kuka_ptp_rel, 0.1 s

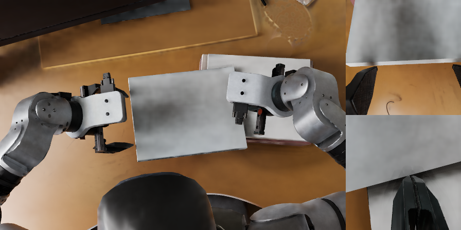R joints -18 -70 10 -34 17 57 66, 212 -165 87, 11 42 -90, 95 -30 -2, 0. L joints -43 58 -33 -28 -25 46 -63, 217 43 100, -6 -68 -73, -100 5 3, 81. Camera 77 -14 965, 16 -3 -99, -17 -99 0

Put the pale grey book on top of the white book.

R: PTP_REL {A1 6.66, A2 -0.22, A3 -6.13, A4 2.97, A5 -0.26, A6 -4.39, A7 1.36}
L: PTP_REL {A1 -4.12, A2 -5.29, A3 -3.14, A4 4.72, A5 1.50, A6 -0.32, A7 -0.72}
L: GRIP(82.2)
